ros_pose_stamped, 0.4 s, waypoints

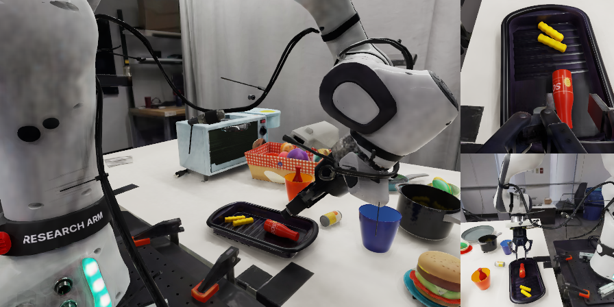R 397 -91 76, -5 67 -74, 100 7 0, 41. Camera -70 -396 360, 66 70 -27, 71 -70 -4
pose: {position: {x: 0.3973, y: -0.0911, z: 0.0760}, orientation: {x: -0.638, y: -0.681, z: -0.245, w: 0.264}}
gripper: {position: 0.0407}

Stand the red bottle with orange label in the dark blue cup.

pose: {position: {x: 0.3985, y: -0.0969, z: 0.0350}, orientation: {x: -0.637, y: -0.683, z: -0.240, w: 0.264}}
